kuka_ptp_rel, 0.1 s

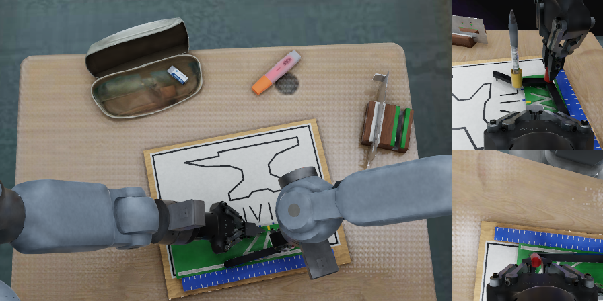R joints 21 63 -97 106 -33 13 -52, 303 -79 59, 0 0 -100, -26 96 0, 15. L joints -13 -58 109 -87 -57 -16 7, 332 -26 31, 1 -76 -65, -100 -1 0, 0. Camera 110 50 1324, 28 -1 -96, -4 -100 0

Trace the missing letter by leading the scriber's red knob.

R: PTP_REL {A1 0.08, A2 -0.20, A3 -0.08, A4 0.00, A5 -0.07, A6 0.13, A7 0.12}
R: GRIP(4.4)
